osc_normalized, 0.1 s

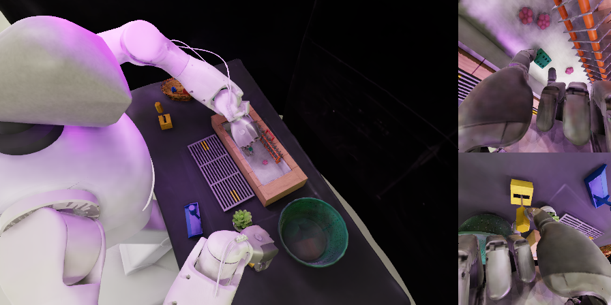R 337 -318 118, 1 -8 -100, -98 20 -3, 19, tips -46 -81 197, -43 -108 195, -26 -77 97, -6 -79 92, 12 -86 83. L 529 32 37, 38 4 -93, 11 -99 0, 38, tips -49 73 196, -47 123 197, -27 81 94, -5 83 90, 13 89 80. Camera 208 -429 891, 24 47 -85, 89 -46 0

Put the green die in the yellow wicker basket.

[0.001, 0.000, 0.003, 0.000, 0.000, 0.000, 1.00, 0.000, 0.000, 0.000, 0.000, 0.000, 0.000, 0.000, 0.000, 0.000, 0.000, 0.000, 0.000, 0.000, 0.000, 0.000, 0.006, 0.000, -0.017, 0.000, 0.000, 0.000, 0.29, 0.000, 0.000, 0.000, 0.000, 0.000, 0.000, 0.000, 0.000, 0.000, 0.000, 0.000, 0.000, 0.000, 0.000, 0.000]
